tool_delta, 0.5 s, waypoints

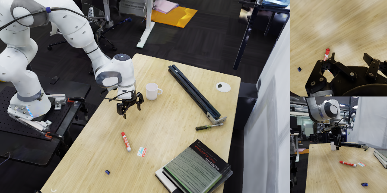R -71 977 833, 9 99 -11, 79 -1 61, 88. Camera 1061, 0 71 70, 100 0 0

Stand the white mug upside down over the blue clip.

R551662470504545448499
